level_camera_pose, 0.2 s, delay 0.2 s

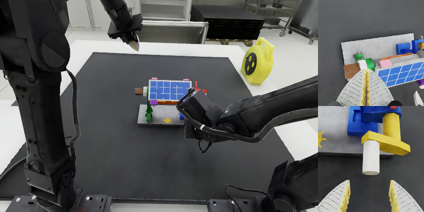R 142 437 407, 0 70 72, 100 -2 3, 33. L -69 226 565, 30 90 33, 95 -27 -13, 0. Camera 522, 2 65 76, 100 -4 0
R536609352500570572600498503033 L483557391530590533595473487000

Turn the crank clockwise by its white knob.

R543596348491565576599503510034 L490569401542589515591459490000
